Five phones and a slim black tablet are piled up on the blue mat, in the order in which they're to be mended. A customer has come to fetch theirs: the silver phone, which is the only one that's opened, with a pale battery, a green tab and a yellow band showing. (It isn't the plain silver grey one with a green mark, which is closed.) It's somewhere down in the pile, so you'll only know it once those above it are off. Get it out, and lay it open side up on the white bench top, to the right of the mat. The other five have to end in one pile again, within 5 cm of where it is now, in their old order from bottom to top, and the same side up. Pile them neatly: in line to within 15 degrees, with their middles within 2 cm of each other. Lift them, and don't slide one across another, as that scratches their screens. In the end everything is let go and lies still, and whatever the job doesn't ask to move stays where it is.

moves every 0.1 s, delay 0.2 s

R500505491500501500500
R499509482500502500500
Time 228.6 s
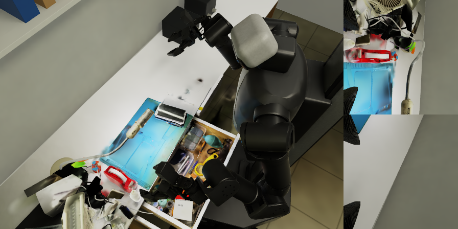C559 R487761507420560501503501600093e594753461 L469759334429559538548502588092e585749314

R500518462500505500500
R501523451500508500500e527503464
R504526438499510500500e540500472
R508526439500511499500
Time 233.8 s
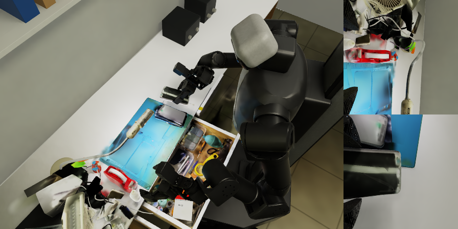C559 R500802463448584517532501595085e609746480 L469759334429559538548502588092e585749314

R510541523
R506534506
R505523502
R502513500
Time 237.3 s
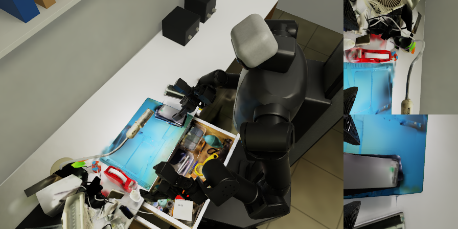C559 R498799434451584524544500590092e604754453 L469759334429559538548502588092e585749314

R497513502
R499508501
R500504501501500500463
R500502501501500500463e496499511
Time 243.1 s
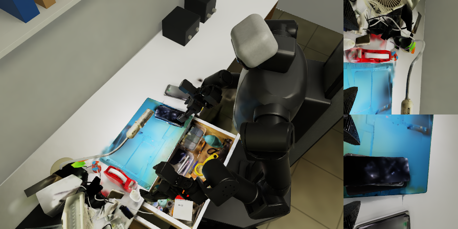C559 R505795430451584522540499592092e607753455 L469759334429559538548502588092e585749314

R469530513500498500500
R479527511
R490520508
R497513503e495498512
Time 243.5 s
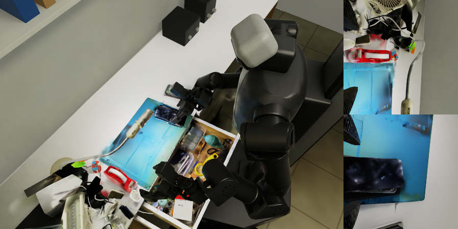C559 R495804433450584520538500593092e601753458 L469759334429559538548502588092e585749314

R499509501e495498513
R499504501501499500460
R500502500500499499460
R500501500500500500464
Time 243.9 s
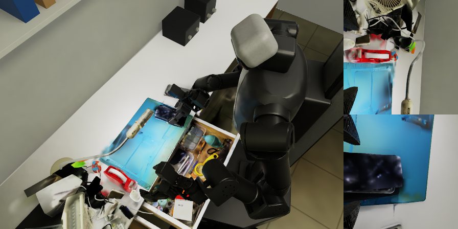C559 R493809434450584521538499593090e599753461 L469759334429559538548502588092e585749314

R500500501500500500480
R500496500500500500485
R501492499500500500485
R499488500500500500485e496499506
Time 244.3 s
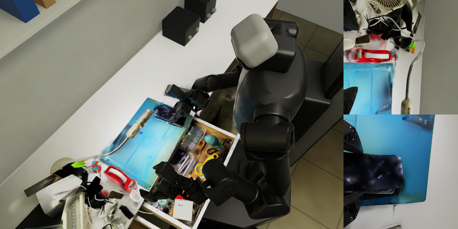C559 R493809434450584521537499593066e598753462 L469759334429559538548502588092e585749314

R498485500e495499507
R497489501
R498494500
R499498501
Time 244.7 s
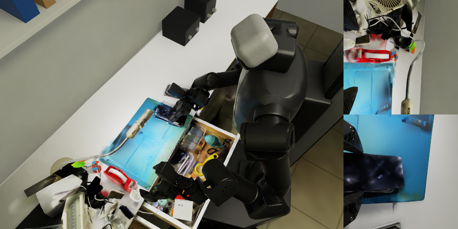C559 R494805434451585521537499593066e597752463 L469759334429559538548502588092e585749314

R499498501
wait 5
R503500511
R506500523
R512501544500499500490
R516501557500498500490
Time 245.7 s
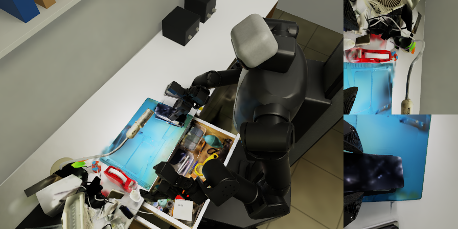C559 R494804437450584520537499593066e598751466 L469759334429559538548502588092e585749314

R519501569501498500490
R519501568e531477539
R518508562501499500490e529479529
R516514555
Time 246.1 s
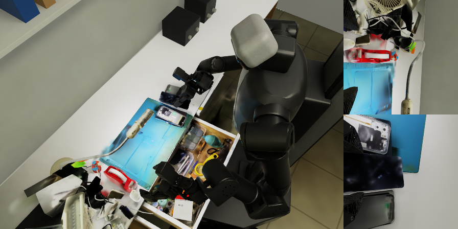C559 R500804459449584518534500594066e607745481 L469759334429559538548502588092e585749314

R512519533
R507520516
R504516501
R503511500
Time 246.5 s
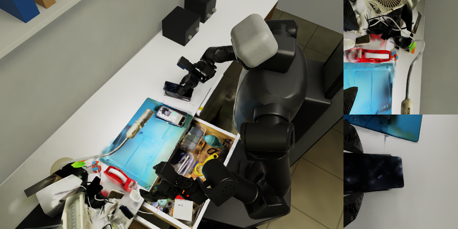C559 R504809476449584519533499594066e615739489 L469759334429559538548502588092e585749314

R502506499
R501503499
R501502499
R501502499
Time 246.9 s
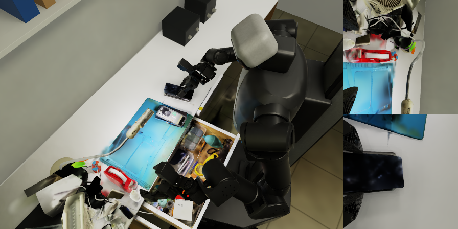C559 R505812477449584518533499594066e615739489 L469759334429559538548502588092e585749314

R501502499
R501502499
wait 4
R500500500500499500527
R500500500500499500527
R501494501500500500523
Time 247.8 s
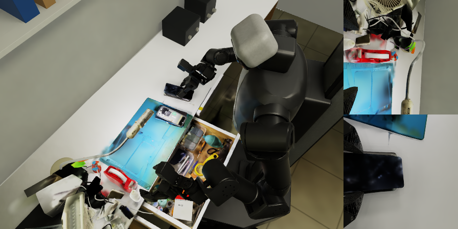C559 R505812476449584518533500594067e615739489 L469759334429559538548502588092e585749314

R501488500500500500511
R500480487
R500475473
R498477453499501500500
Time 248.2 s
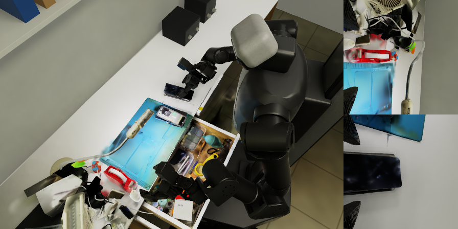C559 R505809476449584518533499594092e615740488 L469759334429559538548502588092e585749314

R499483443499502500500
R499487434498502500500
R499487435499502501500e491522448
R499487437e492519447
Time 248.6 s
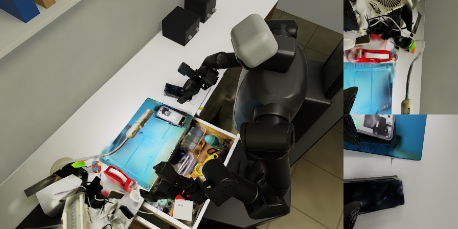C559 R505802459451585521536498593092e612745479 L469759334429559538548502588092e585749314

R501489439499501500500
R501493455
R500495466
R500498486
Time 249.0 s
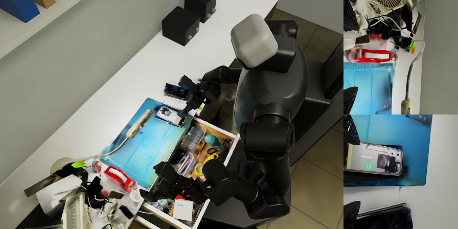C559 R505797436451584522539499592092e609752461 L469759334429559538548502588092e585749314

R500499494
hold
hold
R491507503500503500500
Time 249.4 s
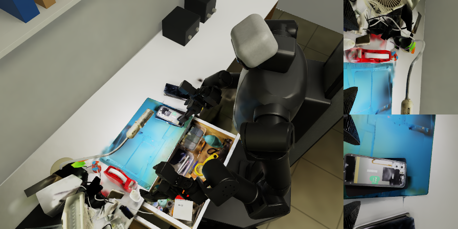C559 R505796430451584521539499592092e607753456 L469759334429559538548502588092e585749314

R482514506500505500500
R476525508500507500500
R473532511500508500500
R483529508500505499500
R492521504e490500510
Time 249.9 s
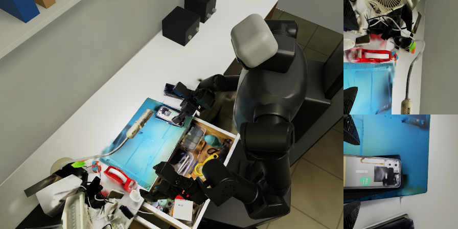C559 R498803433452584525546500589092e604753454 L469759334429559538548502588092e585749314

R496512502e494499514
R498508501
R499504499500499500462
R500502500500499500462
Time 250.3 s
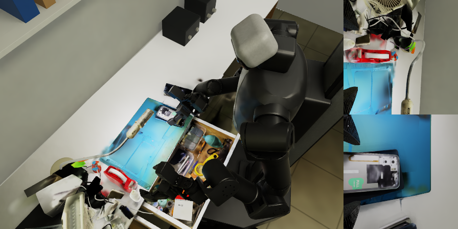C559 R495810434454584527549499587092e600754456 L469759334429559538548502588092e585749314

R500501500500499500467
R500500500500500500483e498499507
R500496500500500500485e497499508
R499492500500499500485
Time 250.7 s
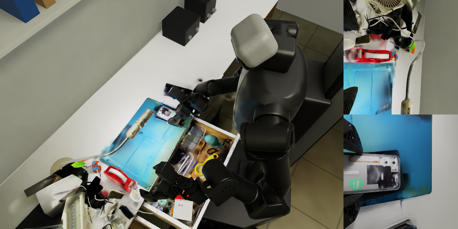C559 R494811434454584526549500587070e599753457 L469759334429559538548502588092e585749314

R499488500500499501485
R499486501
R499491501
R499496500
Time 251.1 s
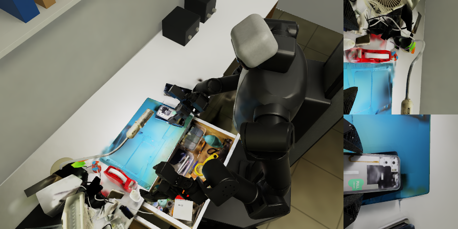C559 R495808434453584526548499588070e599753458 L469759334429559538548502588092e585749314

hold
hold
hold
hold
hold
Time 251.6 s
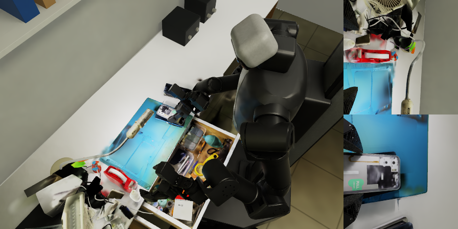C559 R495807434453584526548499588070e599753459 L469759334429559538548502588092e585749314

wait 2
R503500511
R505500521
R510501541500498499490
R514502552500497499490
R516501565502497500490
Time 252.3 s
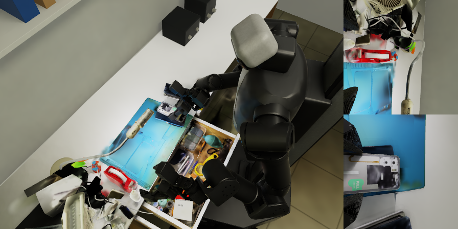C559 R496806440453584525547500588070e601752464 L469759334429559538548502588092e585749314

R518501564501496500490
R518500566501495500490e528477539
R518500566501495500490e527474535
R519501566501496499490
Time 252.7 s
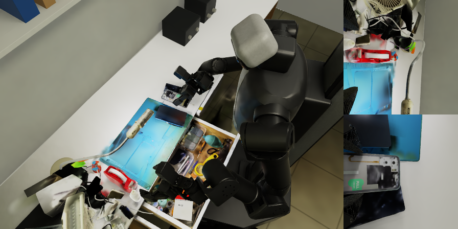C559 R501806463451584522541500591070e609745481 L469759334429559538548502588092e585749314

R519501567501496499490
R519503567501497499490
R520505568501497499490
R517517554
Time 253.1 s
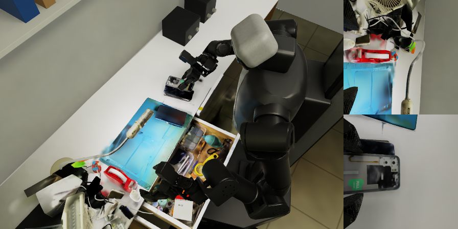C559 R507806488449584518535501594070e618733495 L469759334429559538548502588092e585749314

R513527542e507496501
R510528518e503507493
R506521507
R502513500
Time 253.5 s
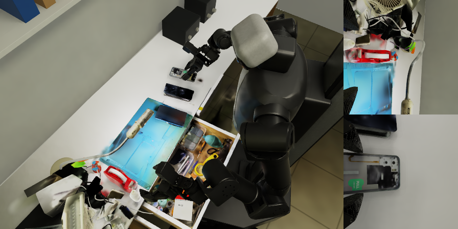C559 R512812507449584518532500595070e623726501 L469759334429559538548502588092e585749314

R501509500
R500504501
R500502500
hold
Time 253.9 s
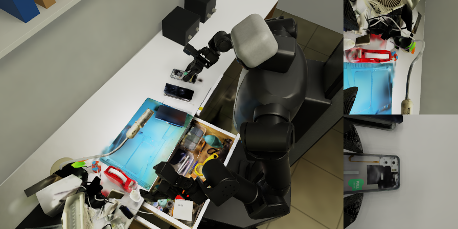C559 R513817507449584518533500595070e622728499 L469759334429559538548502588092e585749314

hold
R501502500
R501502500
hold
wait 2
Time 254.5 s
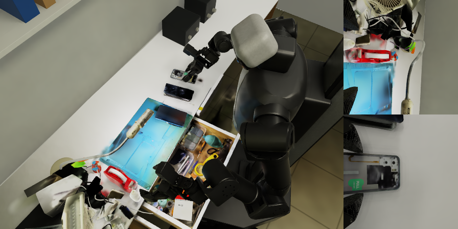C559 R513818507449584518533500595070e622728499 L469759334429559538548502588092e585749314

R500500500500500500523
R500500500500500500523
R500493500500500500520
R501487500500500500510
R502474489
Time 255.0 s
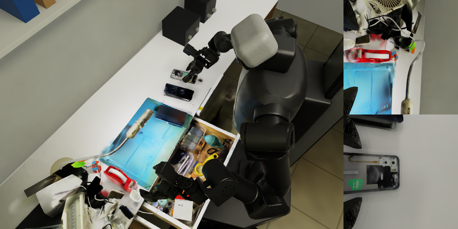C559 R513817507449584518533500595086e623728499 L469759334429559538548502588092e585749314

R504466477
R504468457
R506475445
R507483436e506522473
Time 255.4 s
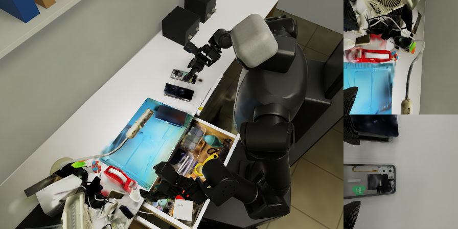C559 R513807501449584519533499594092e624727499 L469759334429559538548502588092e585749314

R506485437e503525470
R503488451
R502491464
R502496483
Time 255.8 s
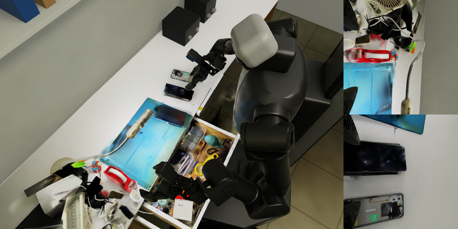C559 R516800479450584519533499594092e626734490 L469759334429559538548502588092e585749314

R501499492
hold
hold
hold
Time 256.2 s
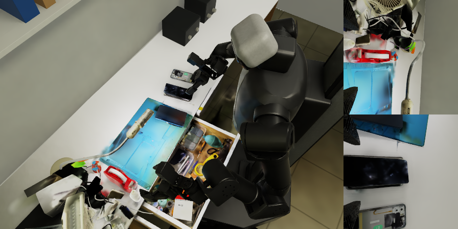C559 R516798473449584518533500594092e625736487 L469759334429559538548502588092e585749314

R492507502
R483514504
R475525508
R471532509500501500500
R480528506
R490520502
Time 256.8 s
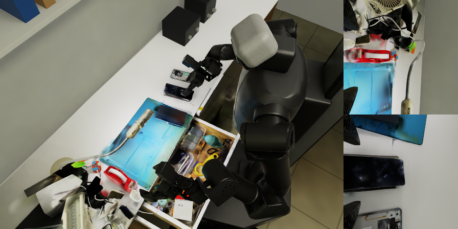C559 R509805475449584518533500594092e620739487 L469759334429559538548502588092e585749314

R497513501
R498508501
R499504501500500500460
R499502500500500500460
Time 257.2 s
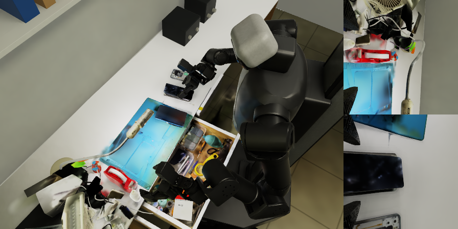C559 R505812476450584518533500594092e616741485 L469759334429559538548502588092e585749314

R500501501500500500464
R500501501500500500480
R500495501500500500485
R500489501500500500485
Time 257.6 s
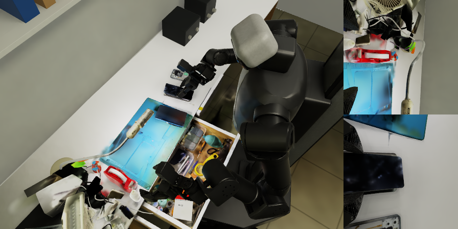C559 R505813476450584518533500594066e615741485 L469759334429559538548502588092e585749314

R499482501501500501485e500502497
R498479502e500502497
R498487501
R498494502
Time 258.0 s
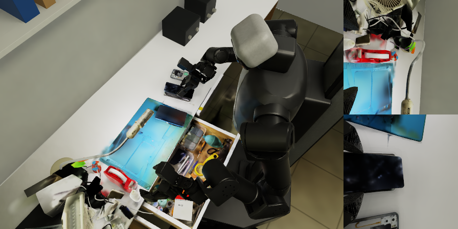C559 R505809476450585518533499594066e616741485 L469759334429559538548502588092e585749314

R499498501
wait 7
R497500489
R495500479500501500490
R490500457499502500490
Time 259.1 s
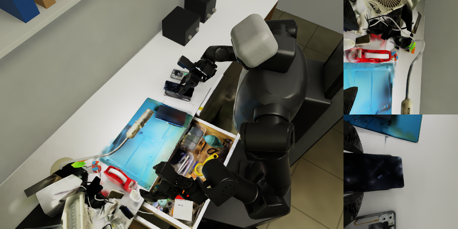C559 R504806476449584519534499594066e615742484 L469759334429559538548502588092e585749314

R486499444499502500490
R483499432498502500490
R483499433499503500490e476518450
R485502438
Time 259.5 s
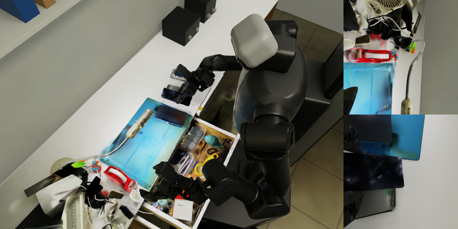C559 R501806460450584521537499593066e610748473 L469759334429559538548502588092e585749314

R487505444499501500490
R492509467
R496512480
R500511496e495499511
